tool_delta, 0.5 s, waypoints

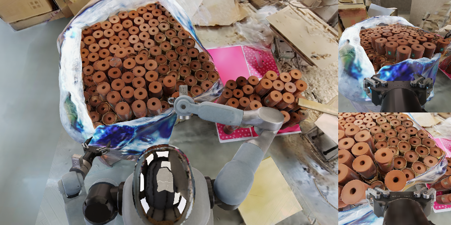R 67 1097 504, -1 87 50, 100 0 1, 101. L -363 1083 265, 17 58 80, 98 -2 -19, 104. Camera 1653, 0 93 36, 100 0 0

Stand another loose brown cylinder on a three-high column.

R500492500499500500501
